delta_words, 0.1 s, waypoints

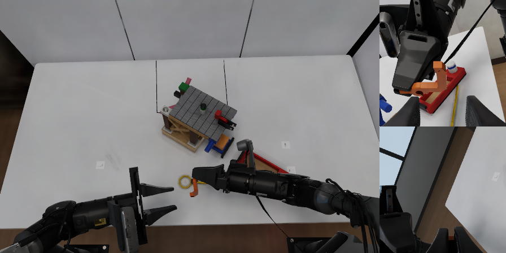R 5 649 184, -96 18 22, 25 89 39, 5. L -58 637 121, 96 19 21, 13 37 -92, 34. Camera 861, -2 90 43, 100 2 0

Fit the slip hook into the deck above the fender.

R left 1 tipaway 0 close 5 L left 1 tipaway 0 open 1
